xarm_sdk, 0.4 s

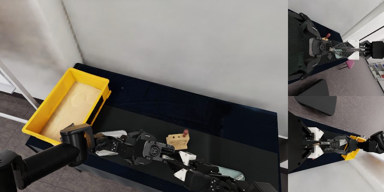R 435 -7 209, 32 63 -71, 90 4 44, 13. L 452 61 194, 29 -79 -53, -90 -5 -43, 76. Camera 179 20 1058, 51 17 -84, 31 -95 0
right.set_servo_cartesian([435.1, -7.4, 209.4, 148.3, -33.6, 111.4])
right.set_gripper_position(136)
left.set_servo_cartesian([451.8, 60.7, 193.6, -141.3, -46.9, -117.3])
left.set_gripper_position(781)

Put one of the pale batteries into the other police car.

right.set_servo_cartesian([437.5, -5.8, 206.2, 148.6, -33.7, 111.0])
right.set_gripper_position(0)
left.set_servo_cartesian([451.6, 60.7, 193.5, -141.2, -46.9, -117.3])
left.set_gripper_position(367)
